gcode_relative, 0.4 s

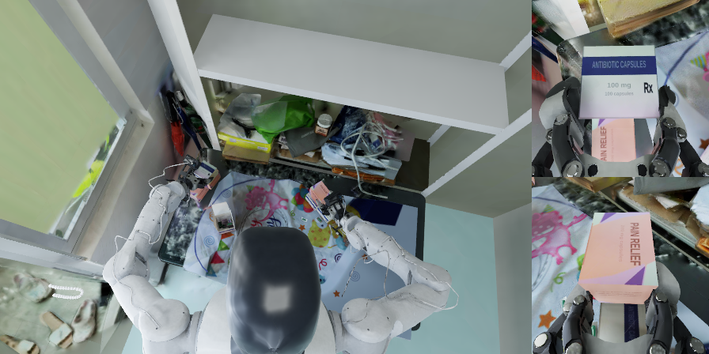R 504 -252 99, 78 52 -34, 56 -83 0, 58. L 615 281 121, 69 -44 -58, -54 -84 0, 78. Camera 51 -7 1343, 41 1 -91, -1 -100 -1

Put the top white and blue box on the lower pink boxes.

T1 G91 G1 X0.0 Y0.0 Z0.0 A0.0 B0.0 C0.0 S24.5
T2 G91 G1 X0.1 Y0.3 Z0.0 A0.0 B0.0 C0.0 S44.4
